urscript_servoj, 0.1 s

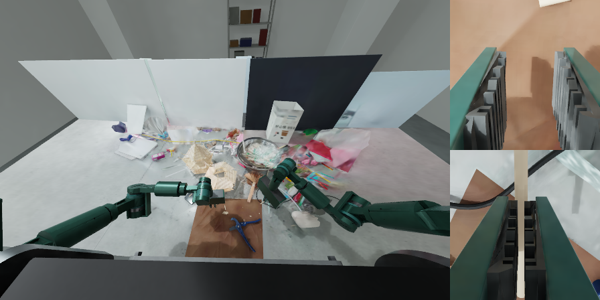R joints -75 81 63 -96 16 104 104, 349 -205 75, 1 1 -100, -87 -50 -1, 4. L joints 43 89 -9 -79 -46 87 -95, 319 110 67, 1 0 -100, 9 -100 0, 18. Torso joints 14. Base. Camera 59 0 844, 67 5 -74, 2 -100 -4
servoj([-1.3125, 1.4081, 1.1053, -1.6803, 0.2792, 1.8154, 1.8133]) # right
rq_move(243) # right
servoj([0.7466, 1.5500, -0.1613, -1.3714, -0.8037, 1.5192, -1.6552]) # left
rq_move(196) # left
set_torso([0.014])
set_base([0.000, 0.000, 0.0000])

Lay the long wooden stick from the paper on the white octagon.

servoj([-1.3336, 1.2969, 1.1760, -1.7152, 0.3666, 1.8052, 1.7110]) # right
rq_move(255) # right
servoj([0.7230, 1.6973, -0.1857, -1.1587, -0.8076, 1.5003, -1.7126]) # left
rq_move(195) # left
set_base([0.000, 0.000, 0.0001])
